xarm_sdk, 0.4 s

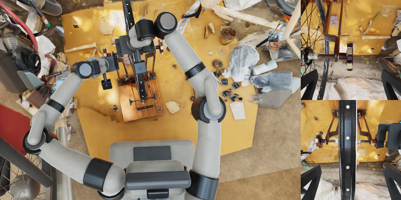R 476 68 638, 27 8 -96, -19 98 3, 89. L 523 223 446, 52 8 -85, -17 99 -1, 89. Camera 23 24 1359, 32 -2 -95, -2 -100 1
right.set_servo_cartesian([476.2, 67.6, 638.0, 178.5, 16.4, -169.4])
right.set_gripper_position(840)
left.set_servo_cartesian([522.8, 222.6, 445.5, -179.3, 31.8, -169.8])
left.set_gripper_position(843)

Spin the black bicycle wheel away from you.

right.set_servo_cartesian([471.3, 63.1, 651.4, 180.3, 17.6, -168.9])
right.set_gripper_position(846)
left.set_servo_cartesian([522.9, 222.6, 445.5, -179.3, 31.8, -169.8])
left.set_gripper_position(850)
